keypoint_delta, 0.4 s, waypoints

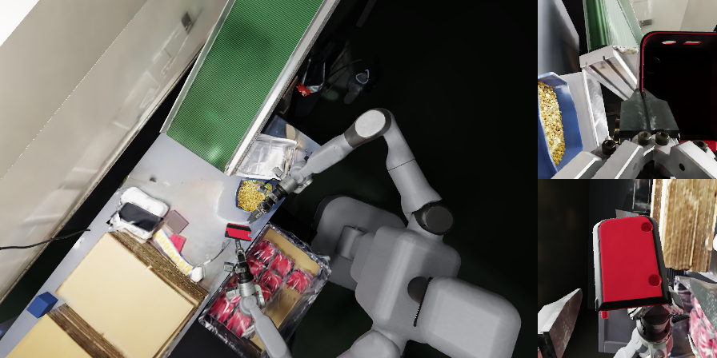R -85 1082 -104, -72 -10 -68, -17 99 3, 88. L -140 1107 -161, -21 -7 97, 18 -98 -3, 3. Camera 1322, 0 100 6, 100 0 0

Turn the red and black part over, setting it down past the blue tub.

R467493466500499500500499500 L500500500499505500501496500
